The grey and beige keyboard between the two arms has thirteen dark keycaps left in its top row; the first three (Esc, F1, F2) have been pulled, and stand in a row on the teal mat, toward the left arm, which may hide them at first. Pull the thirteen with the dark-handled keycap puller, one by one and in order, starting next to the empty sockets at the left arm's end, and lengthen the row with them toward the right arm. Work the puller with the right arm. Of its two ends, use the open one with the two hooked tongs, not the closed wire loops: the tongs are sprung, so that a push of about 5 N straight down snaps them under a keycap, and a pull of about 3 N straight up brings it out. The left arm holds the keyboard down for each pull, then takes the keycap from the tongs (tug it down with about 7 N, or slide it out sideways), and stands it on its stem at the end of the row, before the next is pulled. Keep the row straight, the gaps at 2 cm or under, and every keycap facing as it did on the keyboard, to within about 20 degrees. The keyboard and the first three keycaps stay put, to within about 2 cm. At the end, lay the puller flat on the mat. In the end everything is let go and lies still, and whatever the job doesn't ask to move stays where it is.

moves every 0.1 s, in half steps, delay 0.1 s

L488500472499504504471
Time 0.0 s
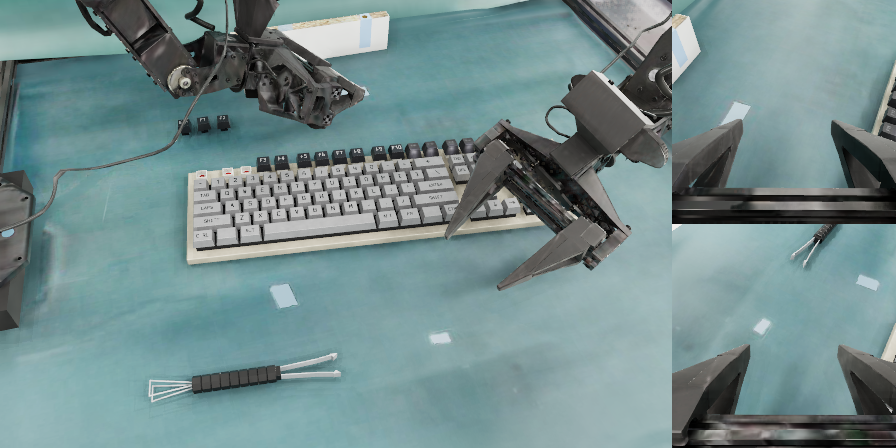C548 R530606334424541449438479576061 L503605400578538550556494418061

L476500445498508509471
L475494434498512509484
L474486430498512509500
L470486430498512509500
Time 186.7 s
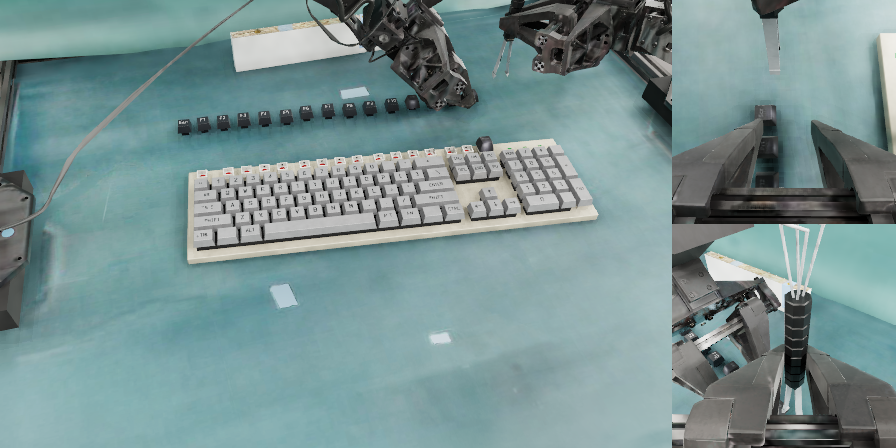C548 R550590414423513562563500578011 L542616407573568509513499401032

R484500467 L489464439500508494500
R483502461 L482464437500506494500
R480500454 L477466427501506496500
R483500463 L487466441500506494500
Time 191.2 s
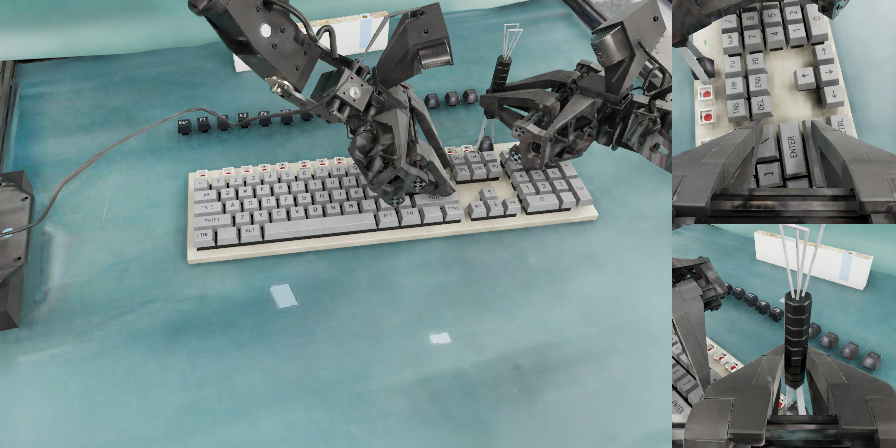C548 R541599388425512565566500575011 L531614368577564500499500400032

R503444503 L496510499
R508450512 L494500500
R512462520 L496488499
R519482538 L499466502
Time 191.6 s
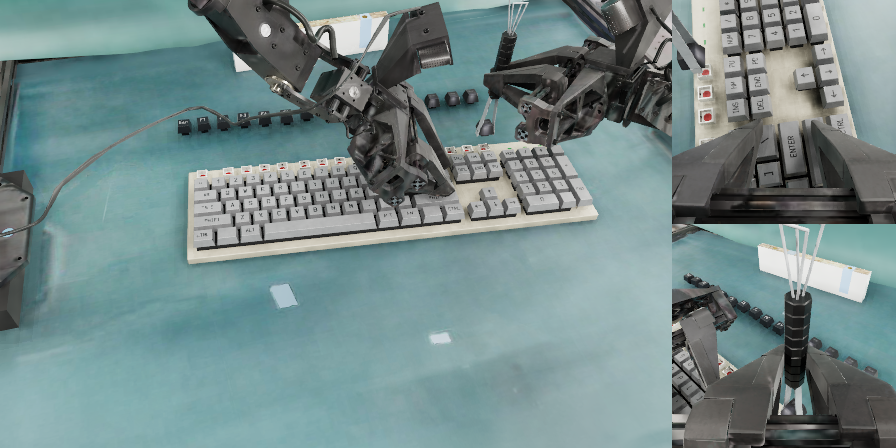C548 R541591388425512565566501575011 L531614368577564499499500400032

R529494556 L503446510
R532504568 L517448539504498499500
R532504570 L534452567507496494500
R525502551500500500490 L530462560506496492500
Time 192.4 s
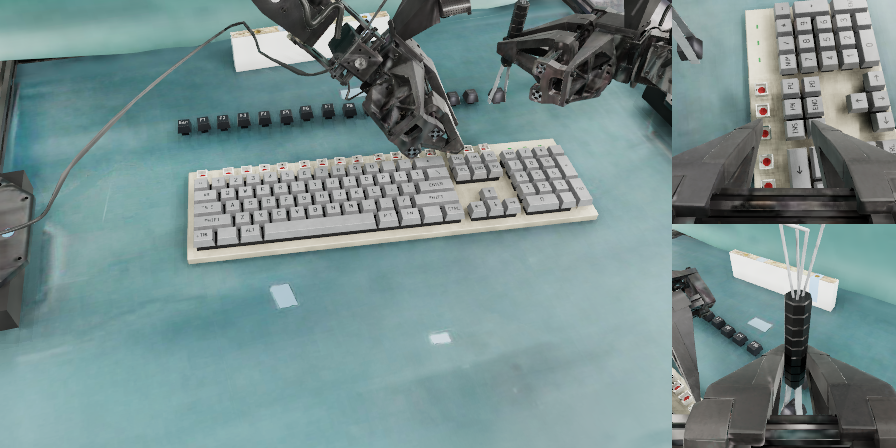C548 R547591403424512564565502576011 L534609381574567503505499400032

R516510558 L535482571503494495500
R515510552 L530482560503494495500
R517512553 L529488565503494497500
R517516551 L534494569503494497500
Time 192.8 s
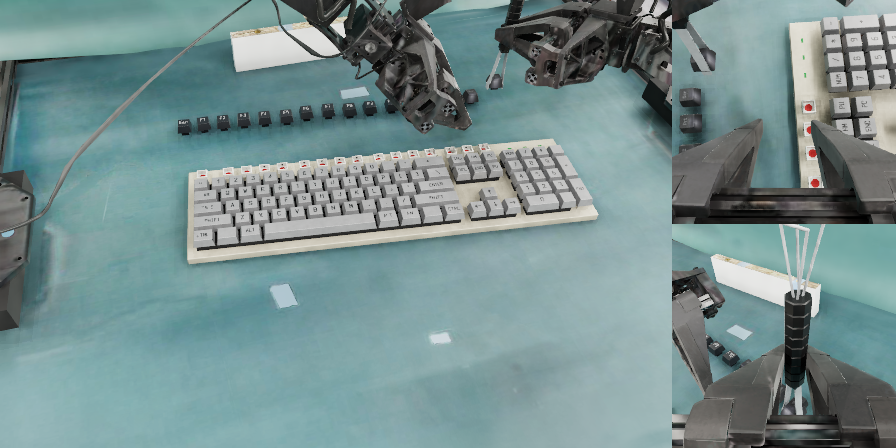C548 R548592411424511564565503576011 L538610391574567505508499400032

R517516545503500495490 L529492558503496495500
R515518529503502495490 L528492561503494495500
R510520514 L529494558503494495500
R508522506503500495490 L529494556503494495500
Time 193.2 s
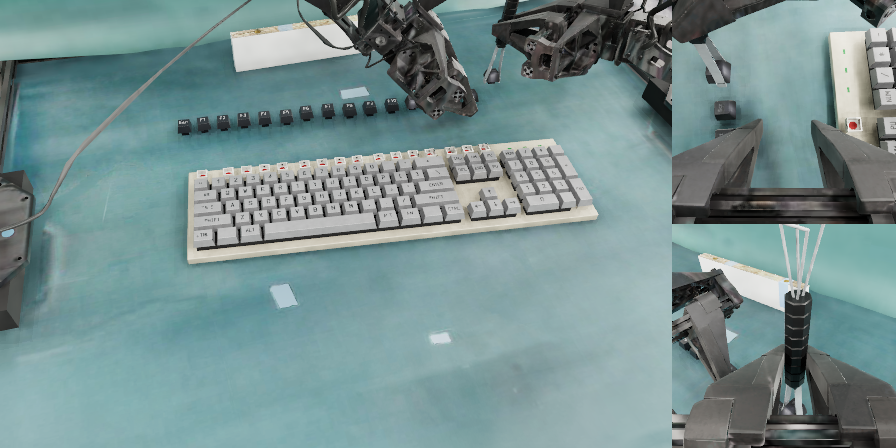C548 R548594416424512564565503576011 L542612400574567507511499401032

R509516508 L523488543503496495500
R509514508 L521484536503496495500
R509512508 L520482534503496495500
R507512509 L520482532503496495500
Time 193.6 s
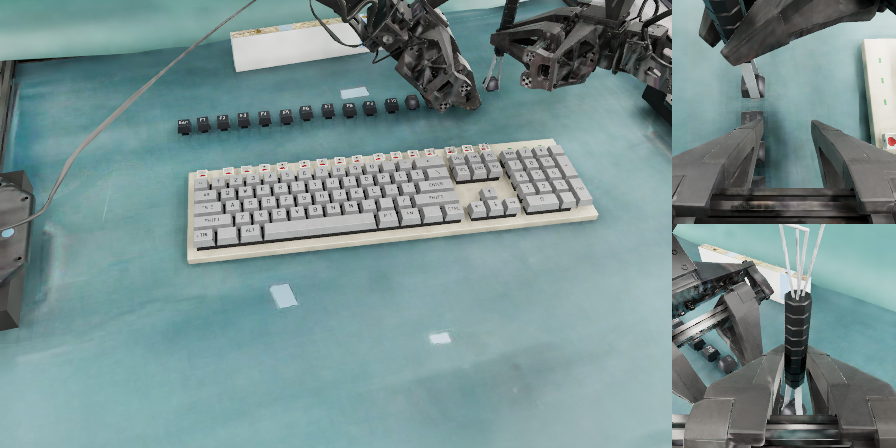C548 R549597416424512563564502577011 L544615407573567509513499401032

R507510509 L517482530503496495500
R504508507 L516480529503496495500
R504508507 L516478527503496495500
R505508509 L515478525503498495500
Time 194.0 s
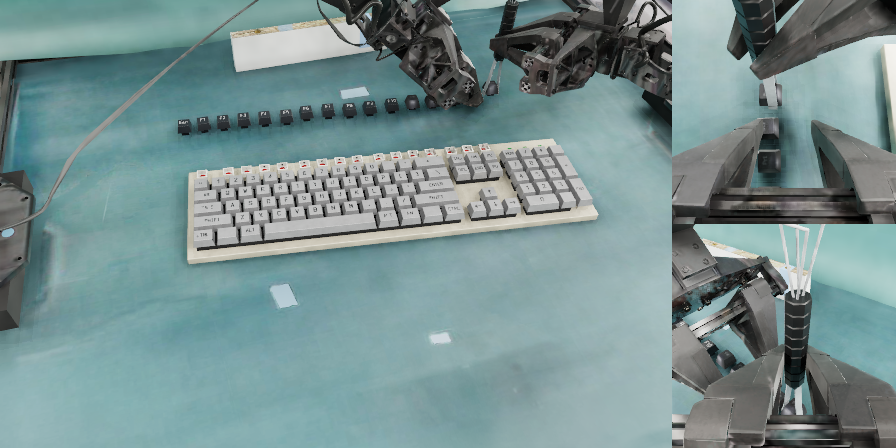C548 R549598416424513563564501577011 L546616410573568510514499401032

R505508509 L516478527505498495500
R506504507 L515476523502496493500
R507502509 L511474518502496493500
R507502509 L510472514503498495500
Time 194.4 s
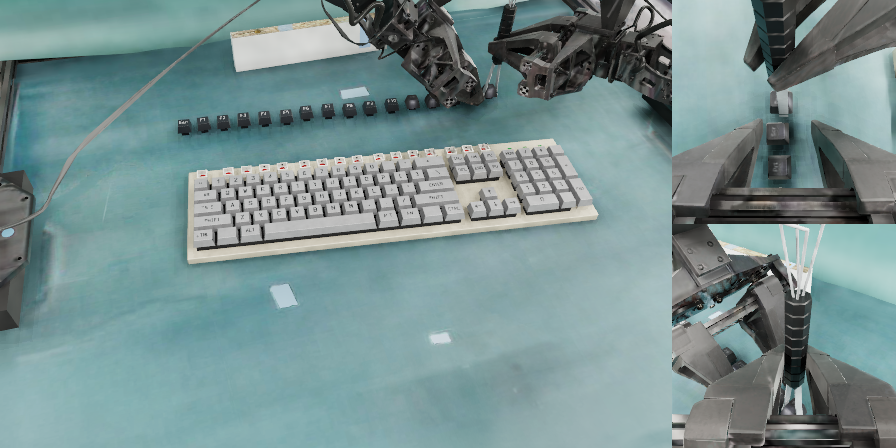C548 R548599416423513563564501577011 L546617412573568510514499401032

R506502507 L510472512503498495500
R507500509 L510472512503498495500
R506500507 L510472512502498493500
R504500505 L507476510503498495500
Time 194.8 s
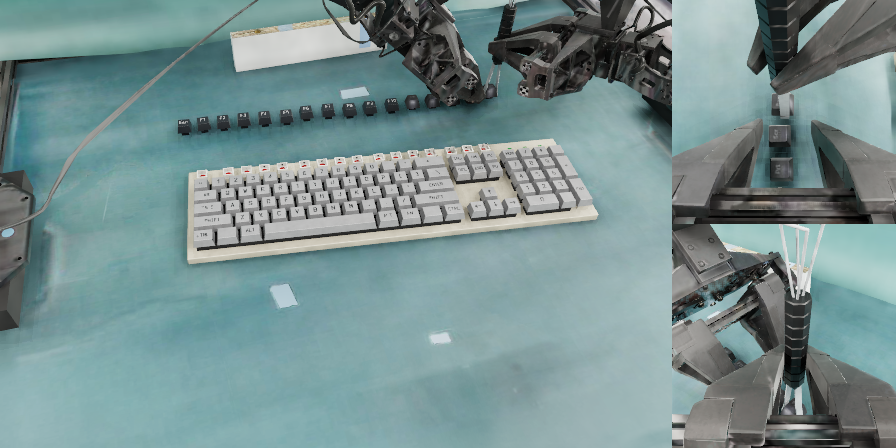C548 R549600416424512563564501577011 L547617412573567510515499401032

R503500503 L506482507
L505484503
L502486501
L502488501
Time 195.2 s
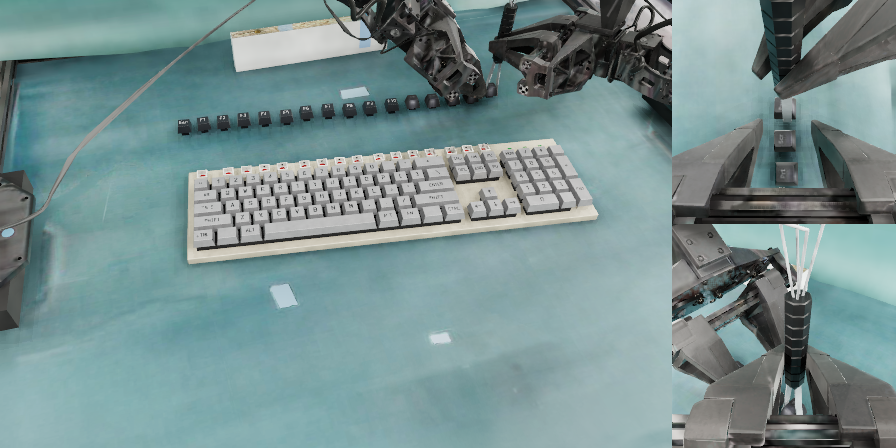C548 R549599417424512564565501576011 L547616413574567511515500401032

L504486501
L502488501
L502492499
L502492499
L502496499
hold
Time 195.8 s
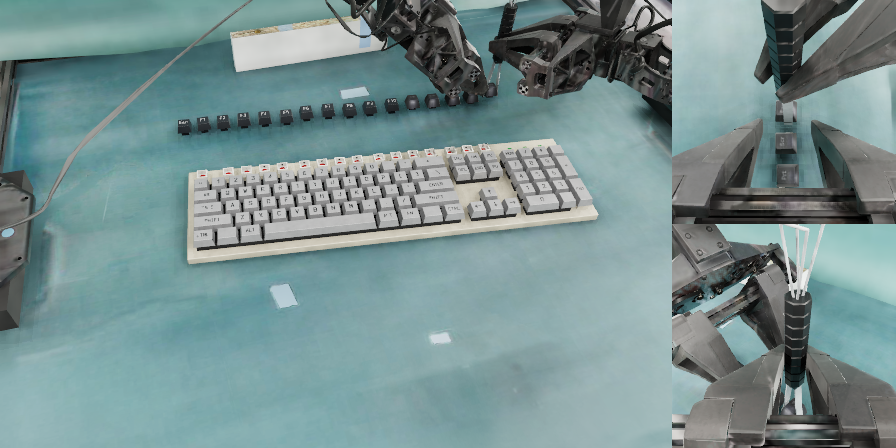C548 R549599417424512564565501576011 L548614414574566512515500401032

hold
hold
L513512502
L524524505
L528540504
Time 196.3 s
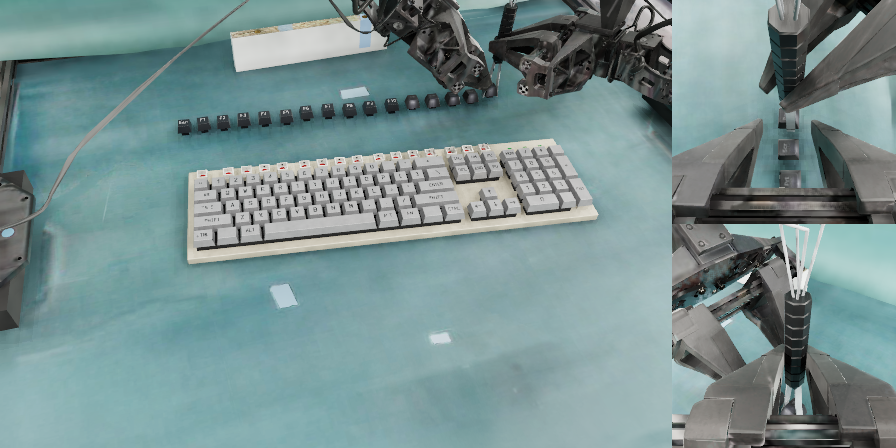C548 R549600417424512564565501576011 L549612415575565513516501401032

L521560500
L515554494497502505500
L507548490497502505500
L502540491497502505494
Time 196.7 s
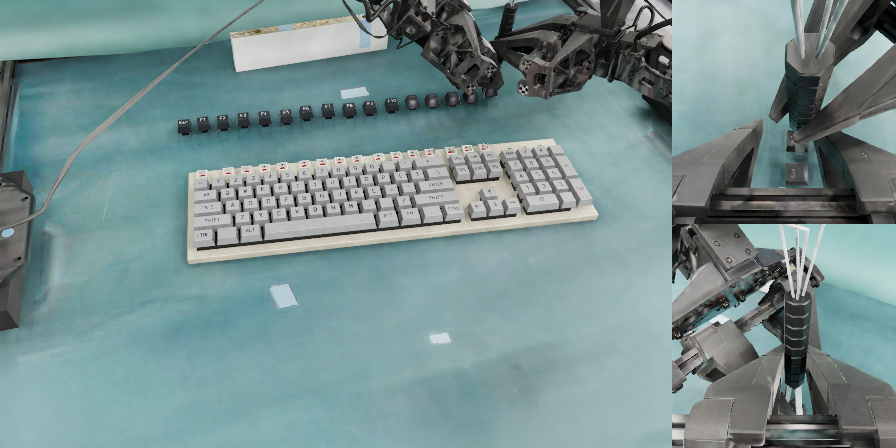C548 R549599417424512564565501576011 L553615417576564513516501401032

L498538492497500505494
L497536490495500505500
L496534493497500505500
L497536488497502505500
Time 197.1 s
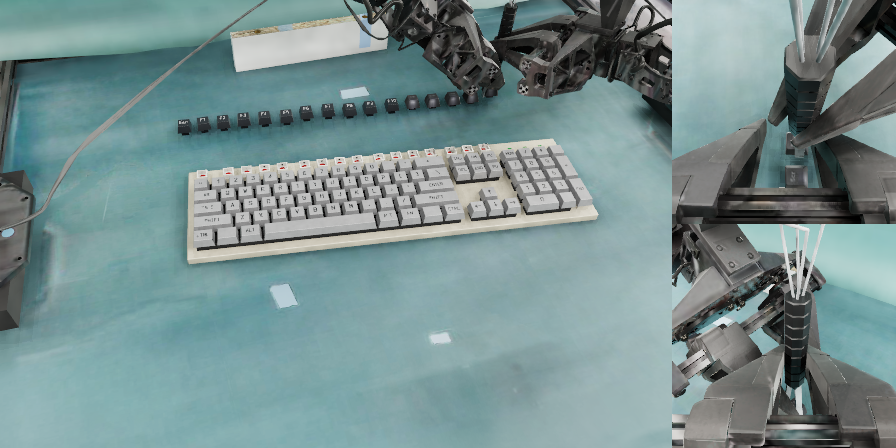C548 R549599417424512564565501576011 L554615417576564513517501401027

L498528492
L498518494499502502482
L498510499499500502482
L498504499501500502491
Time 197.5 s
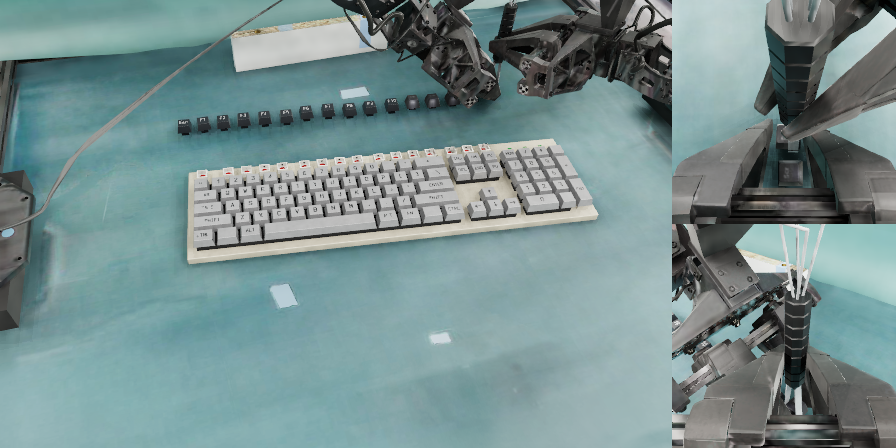C548 R549599417424512564565501576011 L553619415575565512516500401016

L498502501500500500494
L500502500500500500494
L498502501498500501494
R500488500
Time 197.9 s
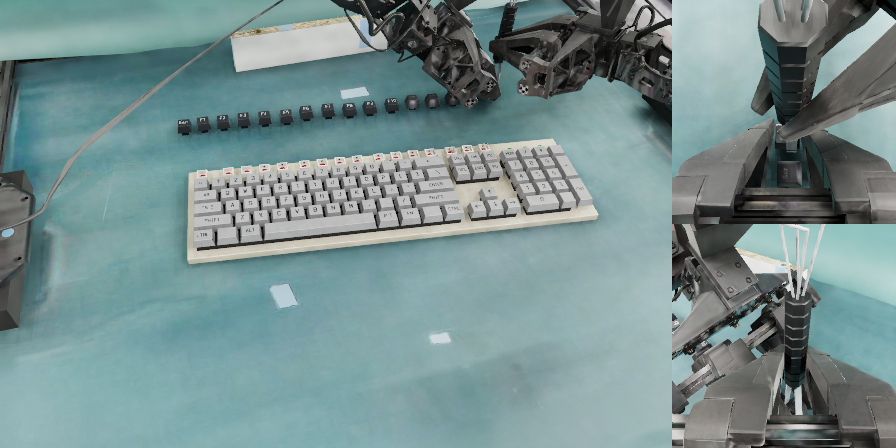C548 R549599417424513564565501576011 L553619415575565512516500401015

R500474500 L498504501
R500464500 L498506501
R498458501 L498512499
R504470501 L499510496
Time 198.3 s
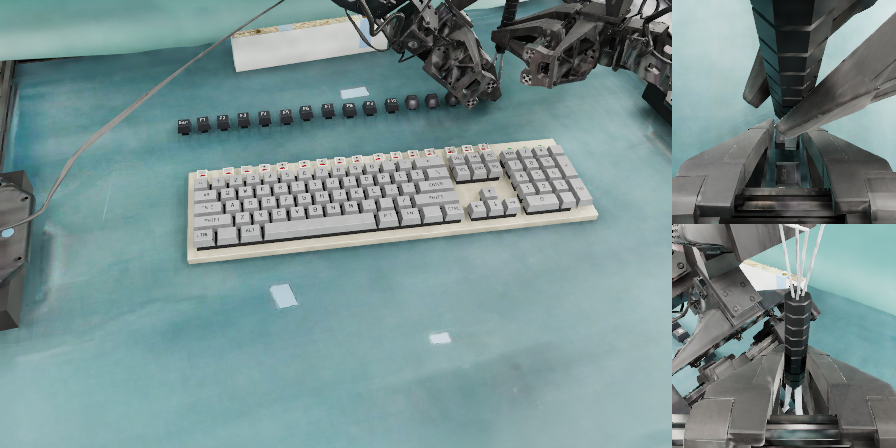C548 R549595417424512564565501576011 L554620415575566512516500401015

R507480502 L500510494
R520488505 L499508496
R531494506 L497510497
R526492518486504502490 L497510497
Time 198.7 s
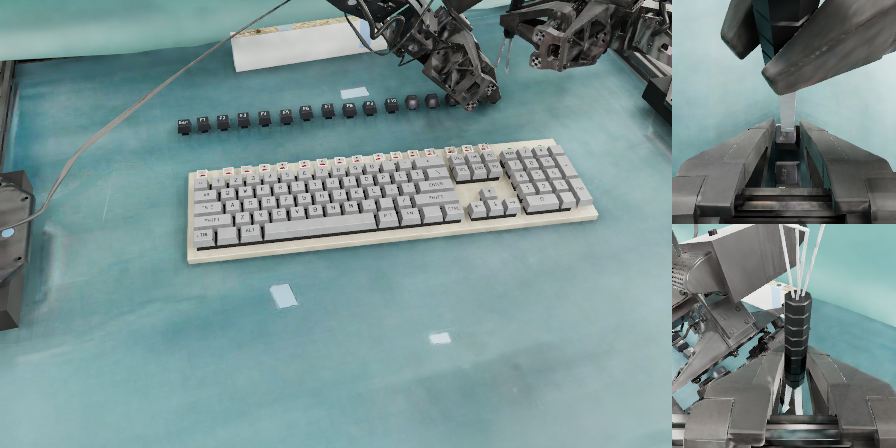C548 R551591418425512565565501576011 L554620415575565512516500401015

R515490529470510504490 L497508497
R511494538460514507490 L497506497501500502518
R511502538458514506490 L499506496501500502518
R509510533458514506490 L499504496500500500511
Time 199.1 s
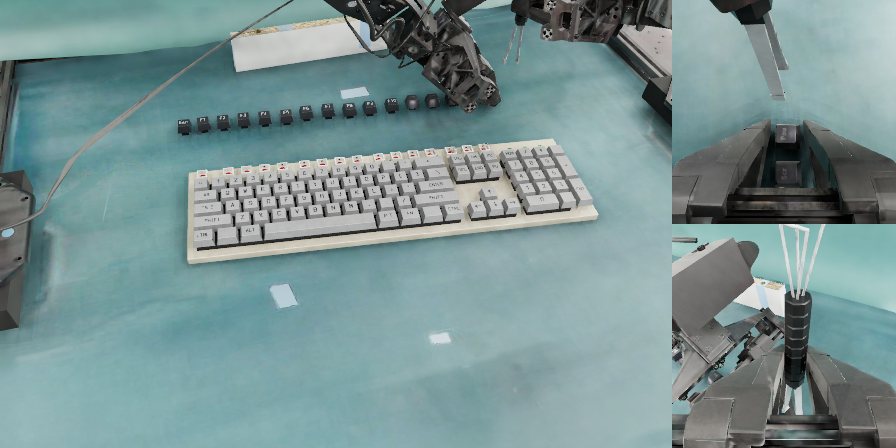C548 R555589423428521566570516570011 L554621415575565512516500401026

R509514531457514508490 L498506494
R508514527460512507490 L495474495
R505512526464510506490 L490444493
R501508518472508504490 L491430492
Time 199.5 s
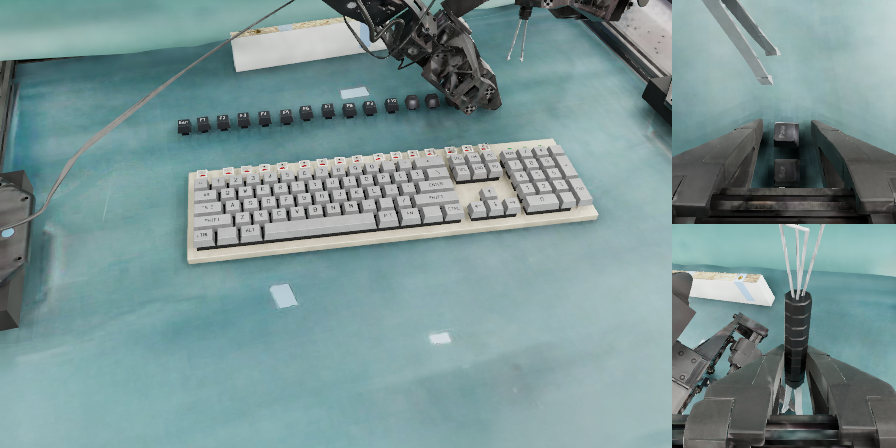C548 R558592429433535565574535557011 L553621414574566512516499401032

R499508517474508505490 L487426475
R497508518473508506490 L480430452505502495500
R495506518473508506490 L478440438
R493506521473508508490 L477446427
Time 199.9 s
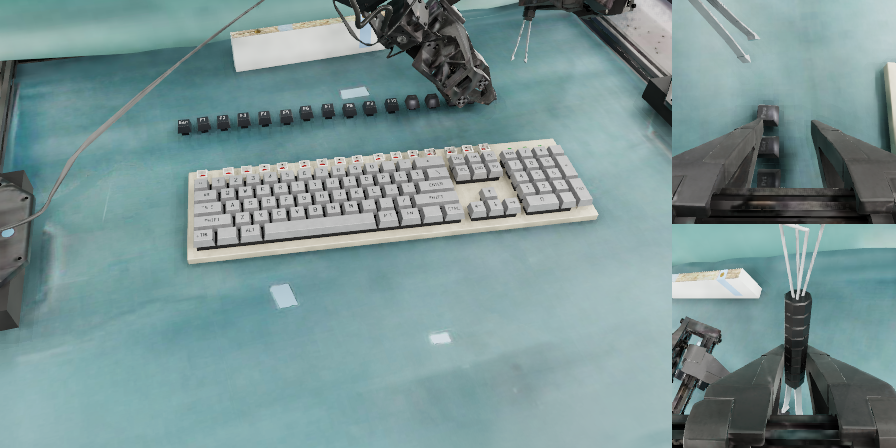C548 R561594433436545562577545545011 L549615409573567511516499401032

R489504520473508508490 L473454429
R489504520475508507490 L471456434
R489504520473508508490 L470460432
R489506520473508508490 L468462432
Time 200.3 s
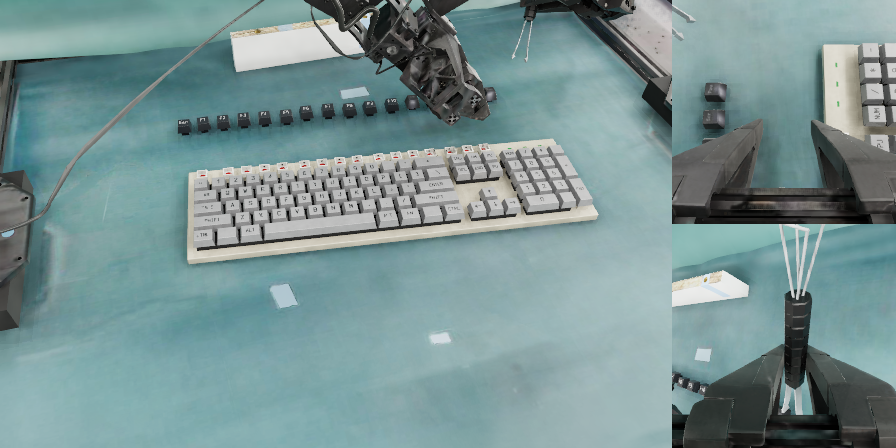C548 R562597436439554558578555531011 L544611395574567511515500401032

R490506522475508507490 L468464432
R488508522475506507490 L468464430
R490512524473506506490 L467468428
R492514523476506503490 L469470436
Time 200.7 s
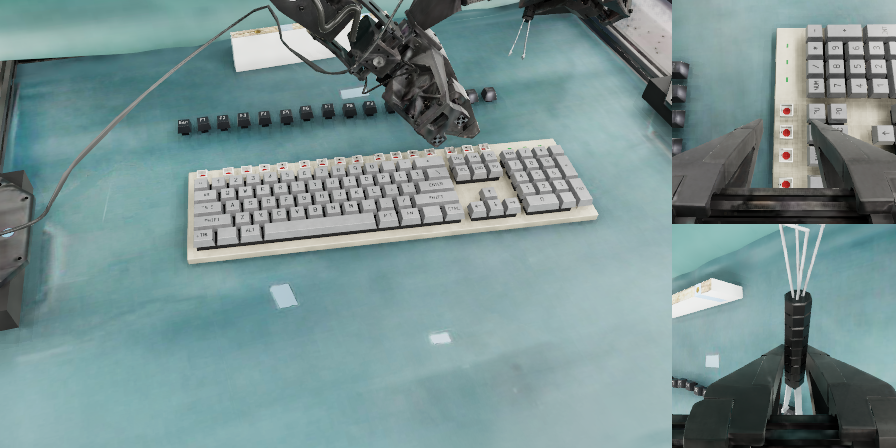C548 R563600438439561551576563515011 L538607383574566512515501401032

R492518523478504502490 L483476461
R488512518484502502490 L494482485
R491514521484502501490 L498488501
R491510519485502500490 L499488504
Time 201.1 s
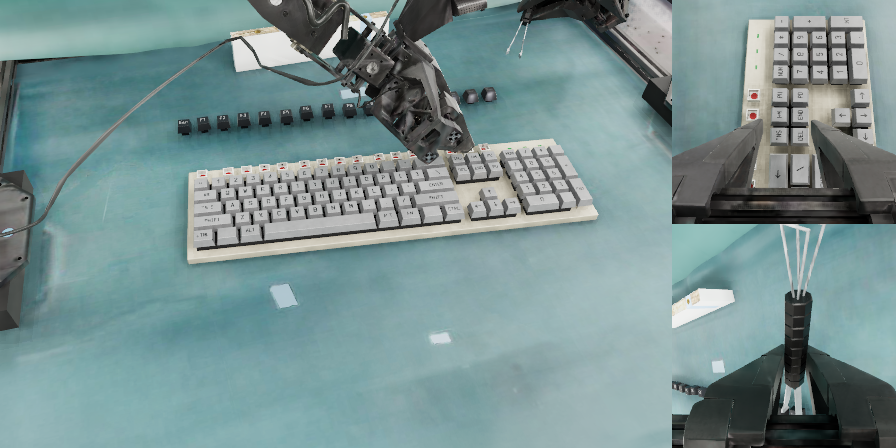C548 R564603441440567544574567499011 L535606376574566512515500401032

R495516524482502501490 L499488502
R493514519485500500490 L499486504
R495522524480502502490 L501490504
R495526524474504503490 L499494502
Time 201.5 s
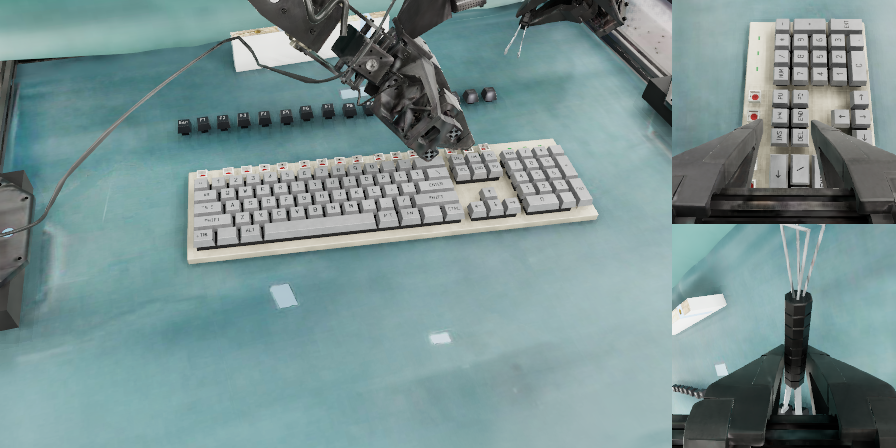C548 R565607442440571537573568487011 L535605376575565512516500401032

R498526528474506503490 L499498502
R497522526480504504490
R493514521490500501490
R493510519492500500490
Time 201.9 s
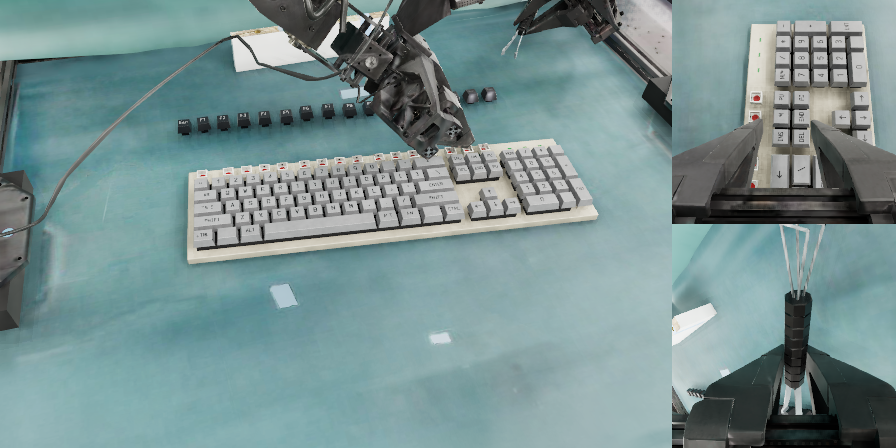C548 R566612444440575528570566472011 L535604376575565512516500401032

R493510519490502501490
R493512521488504503490
R496512524488506503490
R496512524488506503490
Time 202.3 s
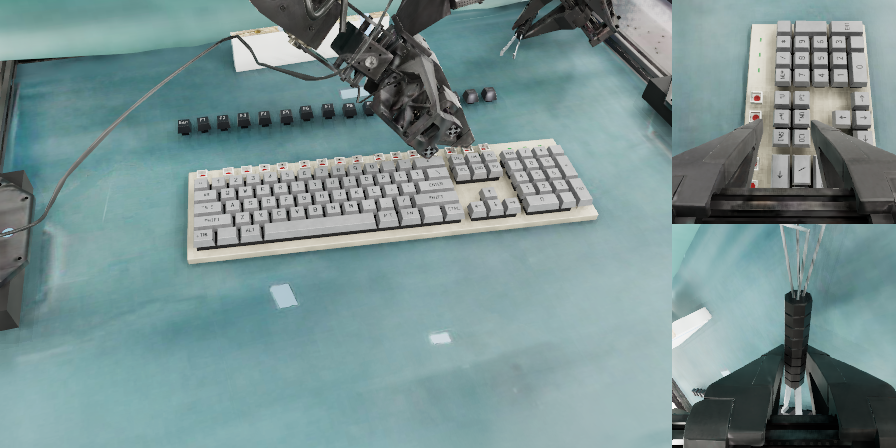C548 R566614445440577522569564465011 L535604376575565512516500401032

R496508522490504503490
R493504519
R494500516
R492498515
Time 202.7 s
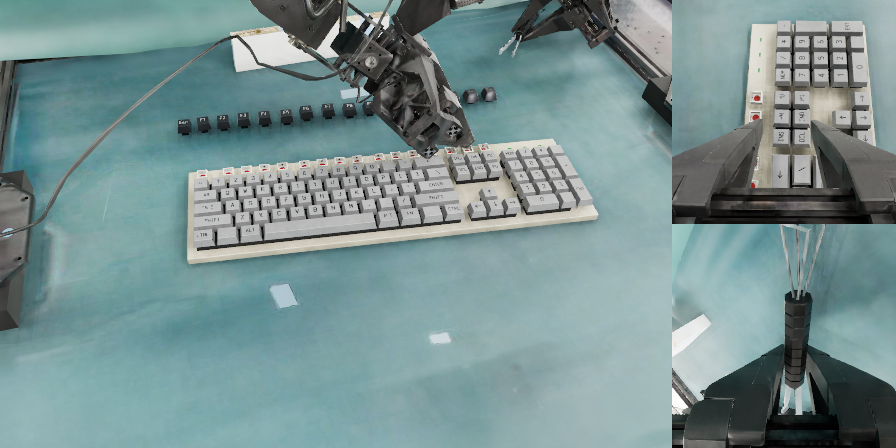C548 R566616446439577519567563460011 L535604376575565512516500401032

R494498516
R494498516
R496500514
R498500509
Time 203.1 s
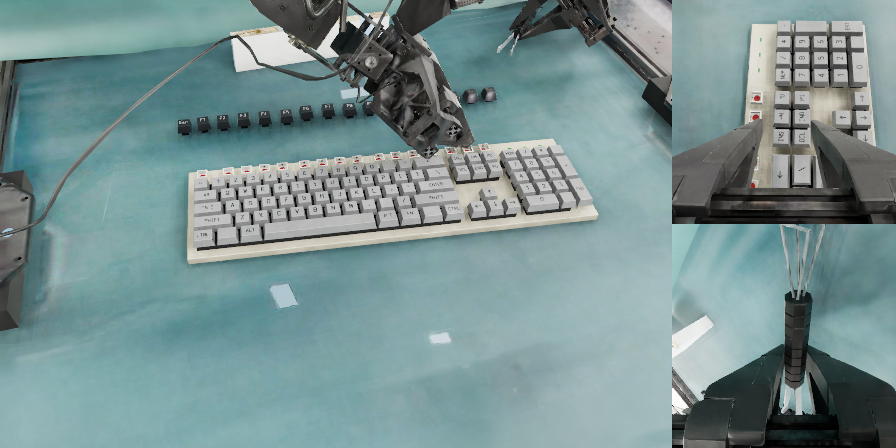C548 R566616447439577519567563460011 L535604376575565512516500401032

R499500504
hold
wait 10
R500506500
R500512500
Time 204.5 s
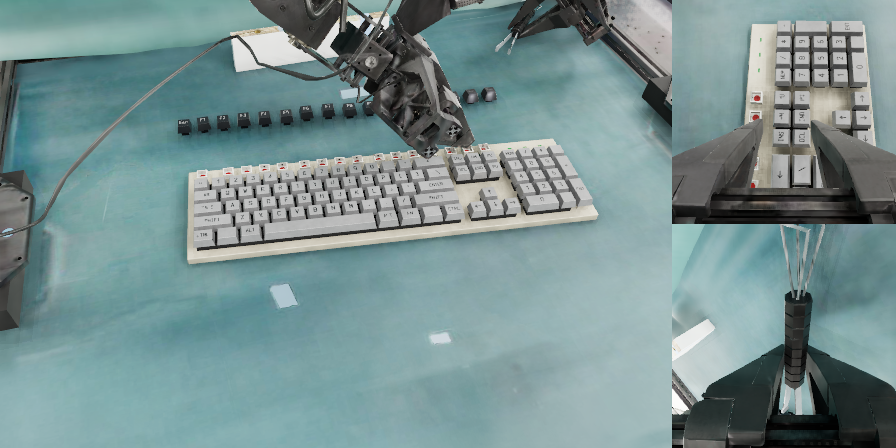C548 R565616448439577520567563461011 L535604376575565512516500401032

R499512498
R501512498
R499514498
R501514496
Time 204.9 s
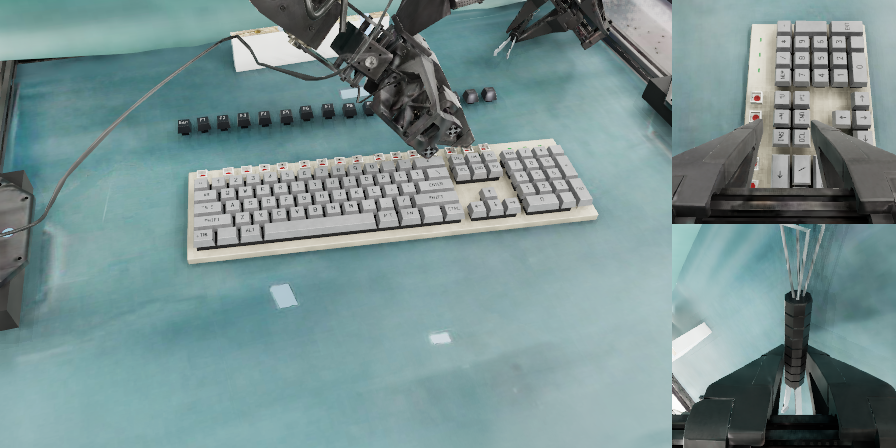C548 R565618448439577520567563461011 L535604376575565512516500401032

R501514496
R501516496
R501514496
R503516495
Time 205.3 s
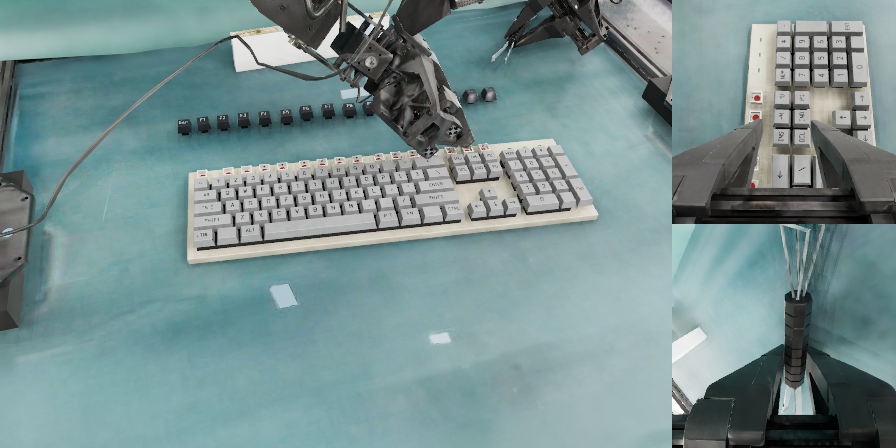C548 R565620448439577520567563461011 L535604376575565512516500401032

R500516494
R502514493
R500500500500500500490
R500500500
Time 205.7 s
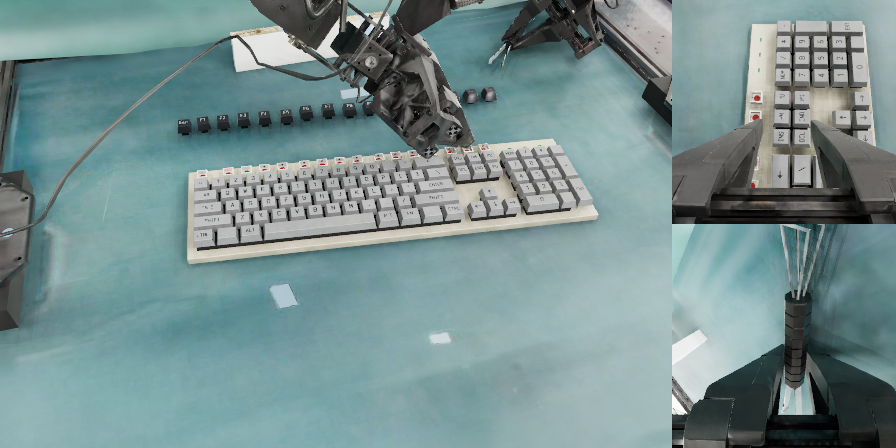C548 R564621449438576521566565461011 L535604376575565512516500401032

R501498498
hold
hold
R501498498500500500514
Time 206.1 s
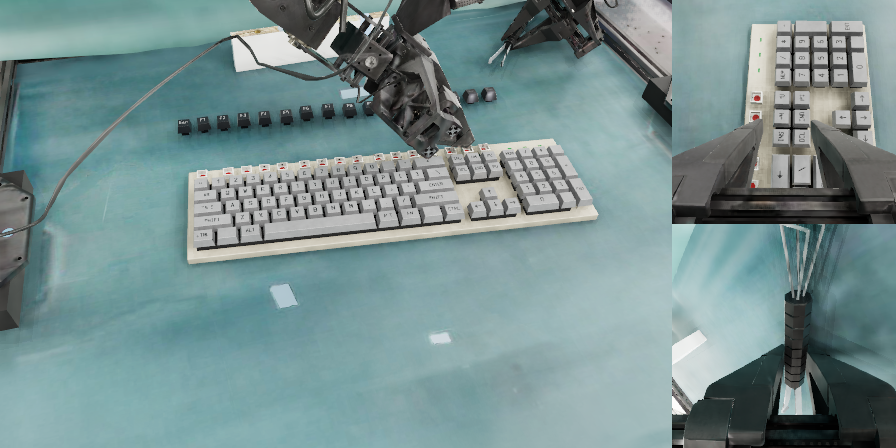C548 R564621449438576521566564461011 L535604376575565512516500401032

R501496498500500500513
R501494498500500500511
R503496495
R507494494
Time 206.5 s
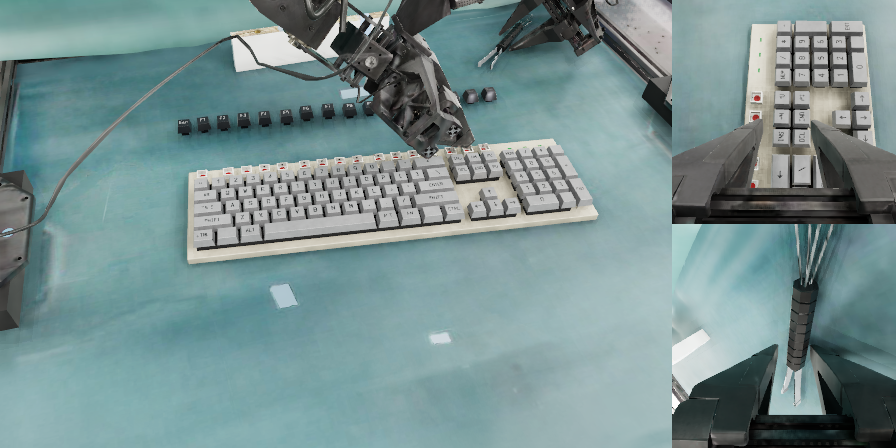C548 R564620449438576521566565462022 L535604376575565512516500401032

R507492494
R518468491
R530450487
R543426484
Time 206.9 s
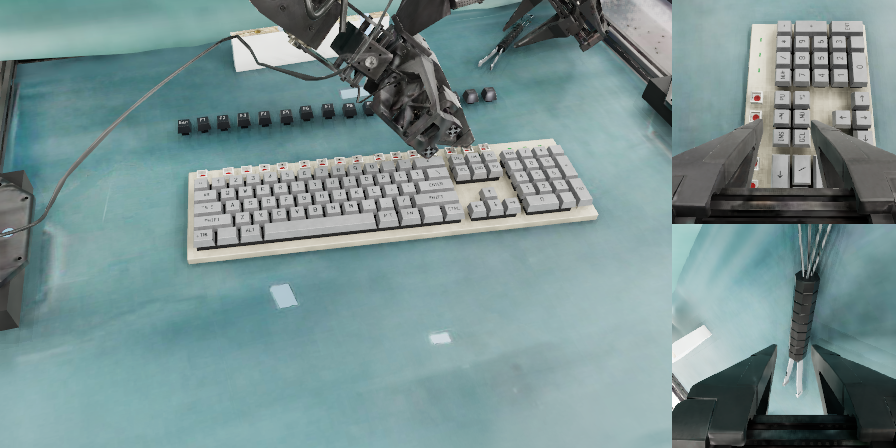C548 R566617449438576520566564461023 L535604376575565512516500401032

R550412479
R537442483504494499500
R520478488503494497500
R507502490
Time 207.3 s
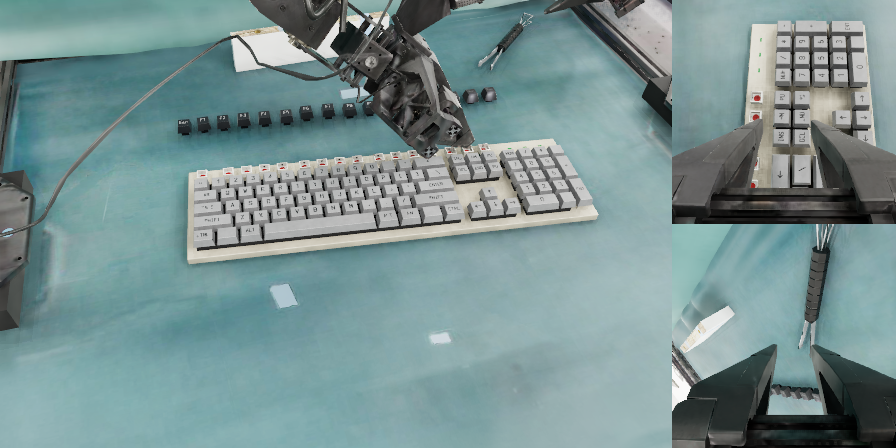C548 R573604447438575522565565461023 L535604376575565512516500401032

R501504489
R502504491
R500504492
R500504494
